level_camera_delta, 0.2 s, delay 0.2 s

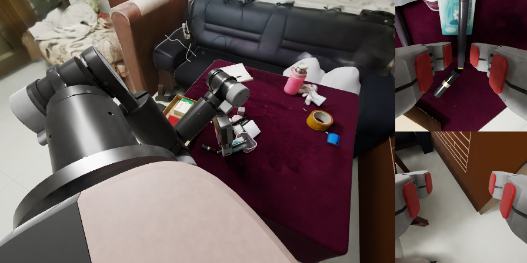R 677 735 -145, 64 66 39, 52 -1 -85, 106. L 125 748 477, 17 98 4, 20 1 -98, 38. Base. Head 58 52. Camera 776, 0 79 61, 100 0 0

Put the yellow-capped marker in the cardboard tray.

R500500500500500500500 L502504499500500500499 B500500500 E500500
